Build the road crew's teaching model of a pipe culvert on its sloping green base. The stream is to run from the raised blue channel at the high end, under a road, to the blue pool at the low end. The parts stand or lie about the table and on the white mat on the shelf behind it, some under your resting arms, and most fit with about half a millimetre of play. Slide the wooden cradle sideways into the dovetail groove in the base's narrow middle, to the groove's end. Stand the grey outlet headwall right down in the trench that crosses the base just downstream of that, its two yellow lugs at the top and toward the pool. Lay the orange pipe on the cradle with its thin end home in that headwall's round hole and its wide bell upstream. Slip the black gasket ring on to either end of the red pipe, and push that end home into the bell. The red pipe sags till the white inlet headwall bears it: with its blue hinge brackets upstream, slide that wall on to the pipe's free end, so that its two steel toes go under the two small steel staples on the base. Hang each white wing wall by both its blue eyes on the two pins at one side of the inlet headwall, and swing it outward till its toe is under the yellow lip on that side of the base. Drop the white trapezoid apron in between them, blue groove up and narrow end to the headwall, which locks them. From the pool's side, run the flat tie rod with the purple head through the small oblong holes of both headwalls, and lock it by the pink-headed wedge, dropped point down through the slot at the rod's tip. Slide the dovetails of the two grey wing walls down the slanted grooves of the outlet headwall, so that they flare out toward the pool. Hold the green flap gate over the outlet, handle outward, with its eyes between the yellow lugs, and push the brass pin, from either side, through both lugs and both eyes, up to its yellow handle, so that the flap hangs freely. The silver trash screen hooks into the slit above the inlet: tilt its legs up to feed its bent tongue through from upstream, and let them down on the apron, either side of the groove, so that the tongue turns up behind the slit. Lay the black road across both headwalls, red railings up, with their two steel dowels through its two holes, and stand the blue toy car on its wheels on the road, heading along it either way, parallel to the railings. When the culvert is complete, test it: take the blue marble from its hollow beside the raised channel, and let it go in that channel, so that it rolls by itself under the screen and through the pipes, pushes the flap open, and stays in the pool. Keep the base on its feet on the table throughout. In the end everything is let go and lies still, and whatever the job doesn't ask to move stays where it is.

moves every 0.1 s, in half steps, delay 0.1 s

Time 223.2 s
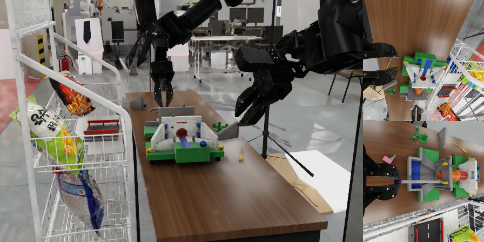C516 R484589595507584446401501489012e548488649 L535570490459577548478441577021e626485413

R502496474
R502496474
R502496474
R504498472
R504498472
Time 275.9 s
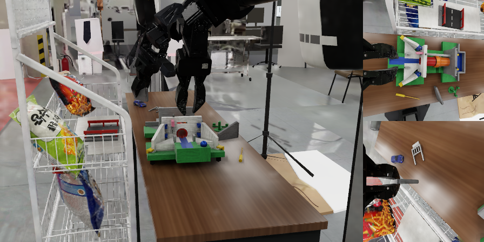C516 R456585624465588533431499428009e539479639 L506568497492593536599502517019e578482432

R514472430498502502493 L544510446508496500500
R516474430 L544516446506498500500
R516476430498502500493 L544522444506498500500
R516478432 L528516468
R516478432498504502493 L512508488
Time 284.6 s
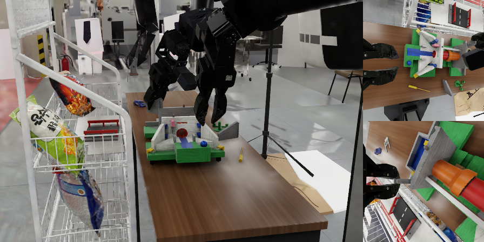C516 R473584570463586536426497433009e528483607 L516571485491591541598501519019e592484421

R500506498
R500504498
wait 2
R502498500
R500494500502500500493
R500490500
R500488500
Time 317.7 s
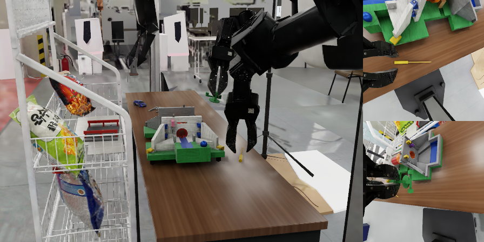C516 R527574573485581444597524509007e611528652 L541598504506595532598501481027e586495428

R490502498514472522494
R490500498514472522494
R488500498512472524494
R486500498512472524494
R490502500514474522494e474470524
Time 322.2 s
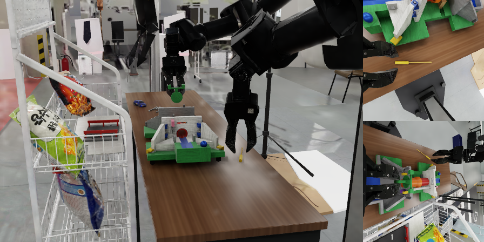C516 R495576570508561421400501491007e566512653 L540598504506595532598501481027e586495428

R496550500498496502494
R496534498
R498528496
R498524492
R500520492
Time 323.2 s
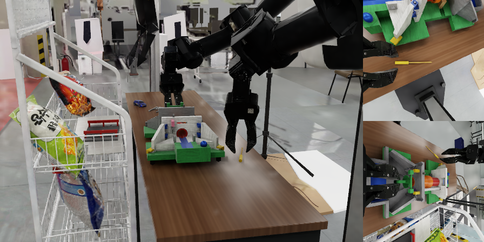C516 R494591570509560421401500488007e563520645 L540598504506595532598501481027e586495428

R498508494
R498500496
R498496494
R498498494
R498498494
R498498496
R498498496
R500498496
hold
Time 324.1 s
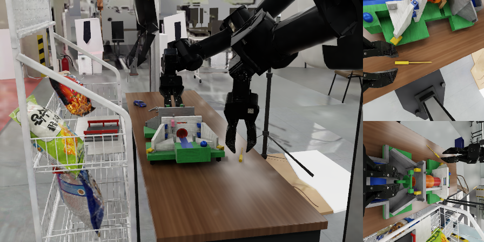C516 R494592569509560421401500488007e563520643 L540598504506595532598501481027e586495428

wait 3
R500504496
R502508492
R502508490
R502508492
R500508490
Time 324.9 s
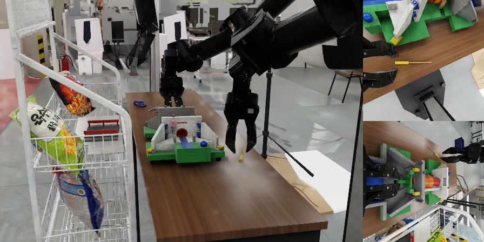C516 R494593567509560421401500488007e563521643 L540598504506595532598501481027e586495428

R500506492
R500504496
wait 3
R500500498
R500500496
R500500494
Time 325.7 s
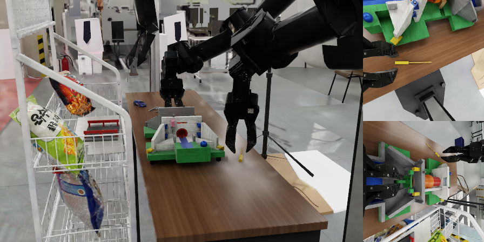C516 R495594566509560421401500488007e563522642 L540598504506595532598501481027e586495428

R500498494
R500498492
R500498492
R500498492
R500498494
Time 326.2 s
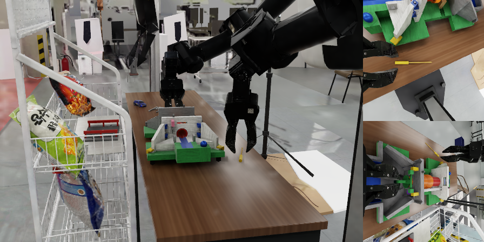C516 R495594565509560421401500488007e563522642 L540598504506595532598501481027e586495428

R500498496
R500498496
hold
hold
hold
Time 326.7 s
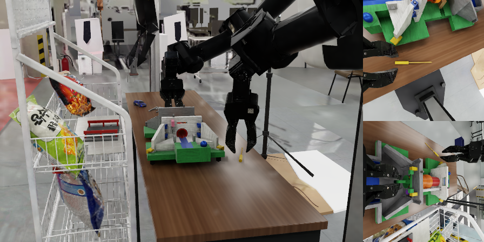C516 R495594564509560421401500488007e562522641 L540598504506595532598501481027e586495428

hold
R500500498500498502494
R500500496
R500500494
R500500496
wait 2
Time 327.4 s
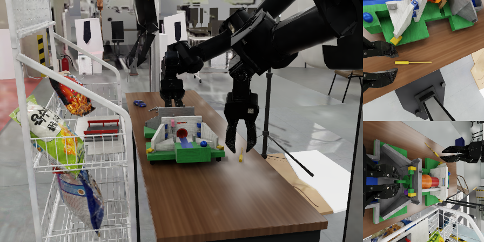C516 R495594563509560421401499488007e562522641 L540598504506595532598501481027e586495428

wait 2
L500512502
L500520504
L504522502
L504514502
L502512502
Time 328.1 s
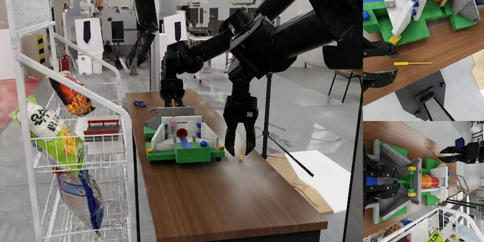C516 R495594563509560421401499487007e562522641 L540600504506595532598501480027e585496429

L502514502
L504518502
L504518502
L504514502
L504508500500500500474
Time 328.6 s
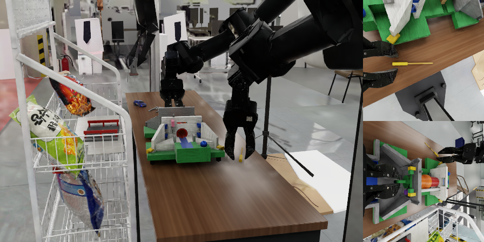C516 R495594563509560421401499487007e562522641 L540603505506595532598501480027e585497430

L502504500500500500474
L502502500500500500482
L504502500500500500493
L504502500500500500493
L504502500500500500493
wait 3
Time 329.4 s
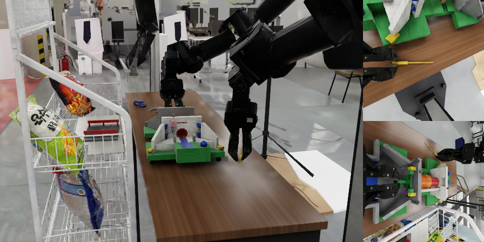C516 R495594563509560421401499487007e562522641 L540604505505595532598501480008e585497429

hold
L500462508500492502493
L498424514500484506493
L488392534504476512493
L484388542504470516493
L488408548506468512493
L490430550508468508493
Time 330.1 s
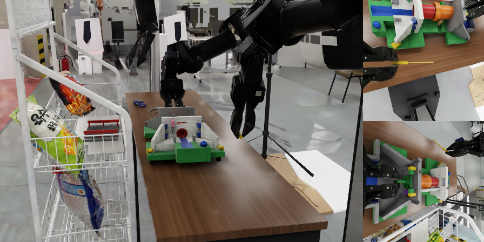C516 R495594563509560421401499487007e562522641 L540586509493595531600507502008e587496427

L492458550510466504493e496564530
L492470556512466502493e500584540
L496486556512464498493
L492490554514464498493
L492494552516462498493
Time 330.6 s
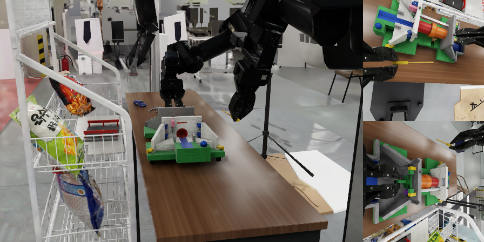C516 R495594563509560421401499487007e562522641 L539579520480593532594508533008e587511436

L492494548514462496493
L490494546512460496493
L488496546512460496493
L494498550514460492493
L496498546514462490493e498498500
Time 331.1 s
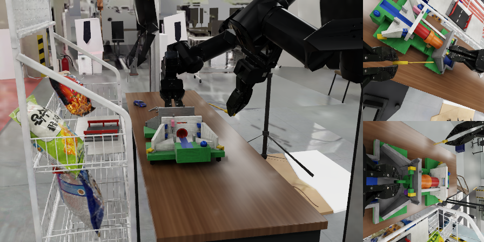C516 R495594563509560421401499487007e562522641 L537578531471590533578502563008e588525447

L496498542514464490493e496492494
L496498534510468492493
L498494542512468490493
L500494546514468488493
L498492544516468486493
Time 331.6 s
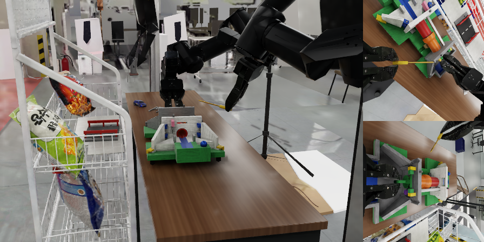C516 R495594563509560421401499487007e562522641 L536577542468588534554488583008e590528450

L498492544516468486493
L494490544516466488493
L496492544516466488493
L496492544516466488493e510518524
L496492544516468490493e508514524
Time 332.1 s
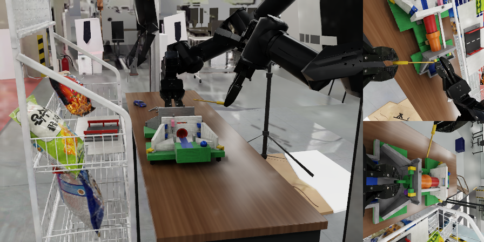C516 R495594563509560421401499487007e562522641 L535575553467587536524471593008e594536459

L498496544514470492493
L498500546516468492493
L500510546518468492493
L500516540516470492493e522518528
L504512528510482494493e506506510
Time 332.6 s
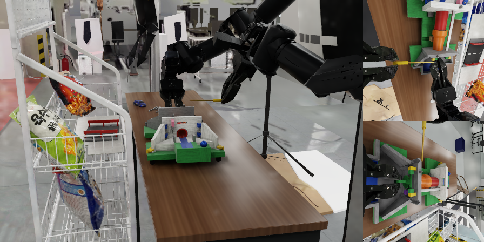C516 R495594563509560421401499487007e562522641 L533576565462584538491456589008e600541467

L502516512
L494516502
L494520498
L496518498
L498516498e490492488
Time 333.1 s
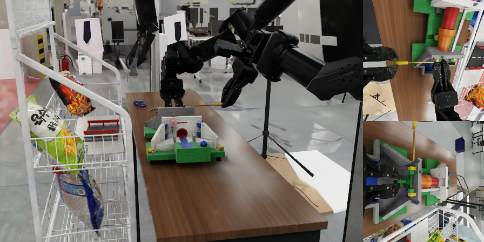C516 R495594563509560421401499487007e562522641 L534580567462584538490455589009e601542467

L496516498e488492486
L494514496
L494510498
L494506498
L496502498
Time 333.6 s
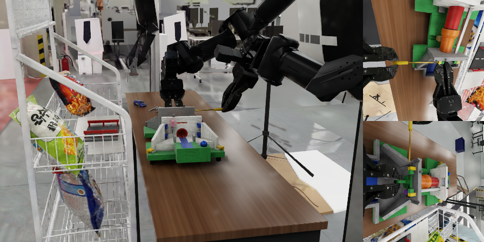C516 R495594563509560421401499487007e562522641 L534584567462584538490455589009e600541466

L494498498
L494498498
L494498498
L496498498
L496498498
L496498500
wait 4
L496498500
L492496498
L488496498500498500493
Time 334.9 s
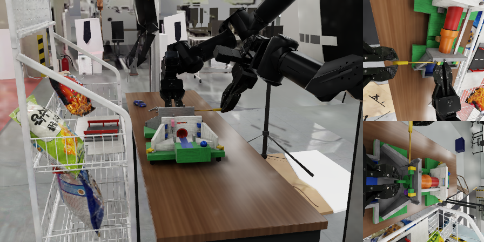C516 R495594563509560421401499487007e562522641 L533583566462584538489455589009e600541466

L488496498
L494498498
Le492494494
Le494496494
hold
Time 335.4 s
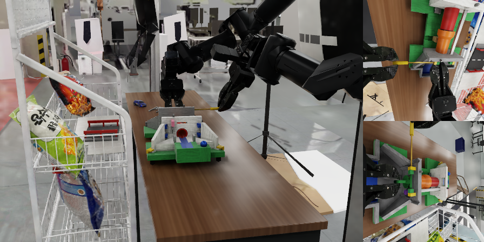C516 R495594563509560421401499487007e562522641 L531583566461584538488455588009e599541466

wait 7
L498500500
L496500500
L494500500
L494500498
L494500500
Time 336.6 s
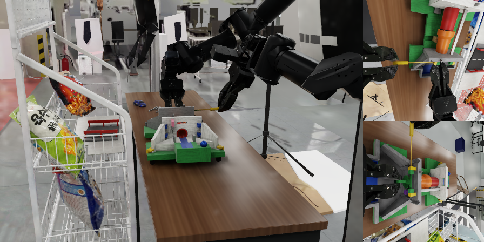C516 R495594563509560421401499487007e562522641 L531583566462584538488455589009e598540465

L492500500e486490492
L492500498e484490492
L492500498
L494502498
L494502498
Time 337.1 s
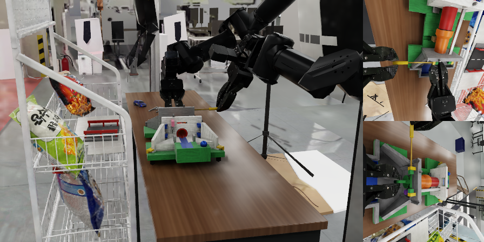C516 R495594563509560421401499487007e562522641 L530583566461584538489455589008e596539464

L494500500
L492500498
L492502498e486490494
L492502500e486490492
L494502498
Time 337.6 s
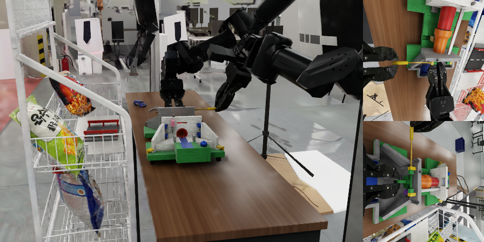C516 R495594563509560421401499487007e562522641 L528583566461584538488455588008e594538464

L496500498
L496500500
hold
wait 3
L494502498
L488502498
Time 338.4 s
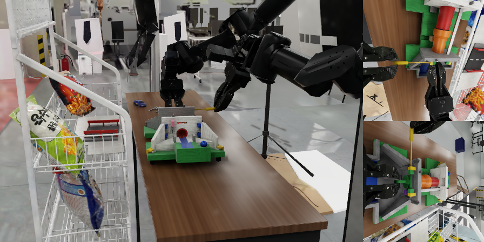C516 R495594563509560421401499487007e562522641 L528583566461584538488455589009e593537464

L486500498
L486500498
L486500498
L486502498
L486500498
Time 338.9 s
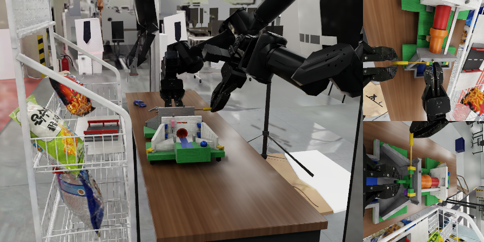C516 R495594563509560421401499487007e562522641 L525583565461584538488455589009e591536464

L486500498e484488496
L486500498e482488496
L486502498
L486502498
L488500498
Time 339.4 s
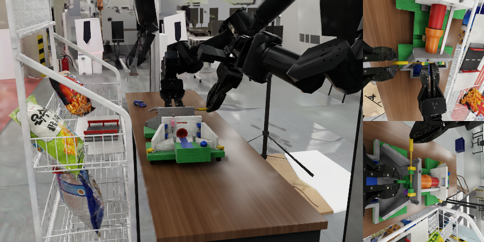C516 R495594563509560421401499487007e562522641 L521583565461584538488455589009e588534464

L490500498
L494500498
L494500498
L494500500
L494500498
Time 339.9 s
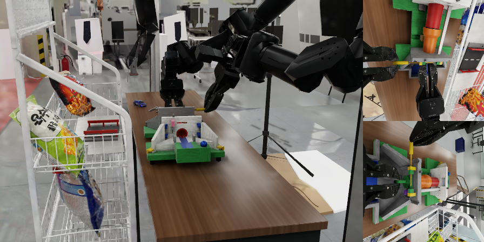C516 R495594563509560421401499487007e562522641 L519583565461584538488455589009e587534464

L496500498e488490496
Le488490496
hold
hold
hold
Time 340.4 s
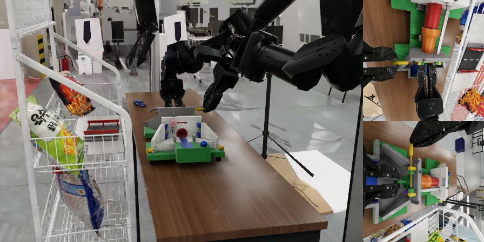C516 R495594563509560421401499487007e562522641 L519583564461584538488455589009e586532463

hold
L498500500
L496500500
L494500500
L494500498
L494500498
L494500500
L494500500
L494500498
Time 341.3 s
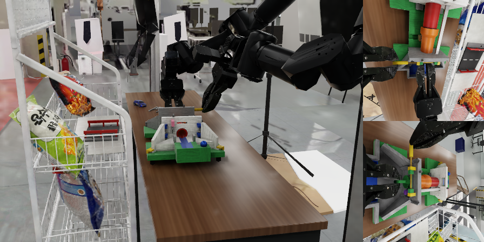C516 R495594563509560421401499487007e562522641 L518583564461584538488455589009e585532463

L494500498
L496500500
hold
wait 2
R500500500500500498514
R500500500500500498512
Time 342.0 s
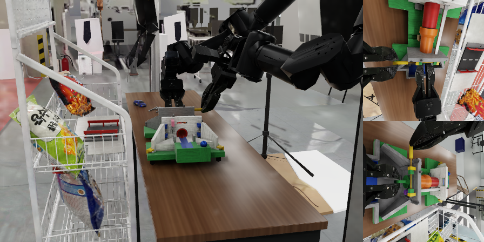C516 R495594563509560421401499487008e562522641 L517583564462584538488455589009e585532463

R500500500500500500510
hold
hold
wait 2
R500488506
R500472514
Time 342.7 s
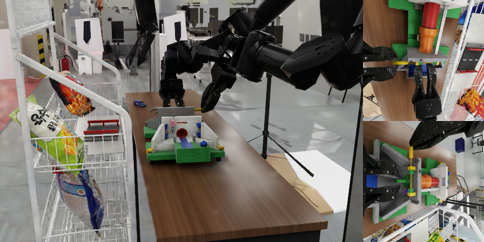C516 R495594563510560421401499487018e562522641 L517583564462584538488455589009e585532463

R498464520
R498462518
R500478508
R500492502
hold
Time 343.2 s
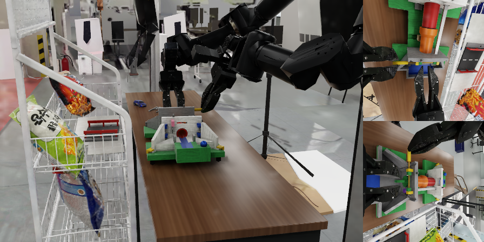C516 R494587567509560421401499488018e563518646 L517583564462584538488455589009e585532463

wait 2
L498500500
L496500500
L494500498
L494500498
L494500498
L494500500
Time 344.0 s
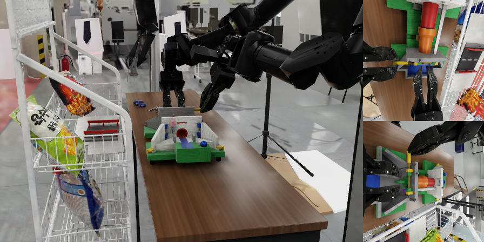C516 R494587567510560421401499487018e563518646 L516583564461584538488455589009e584532464

L494500500
L496500500
L496500498
L496500500
L494500498e488490496
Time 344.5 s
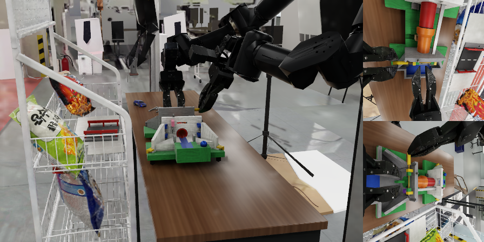C516 R494587567510560421401499487018e563518646 L515583564461584538488455589009e584531464

L494500498e488488496
hold
hold
hold
hold
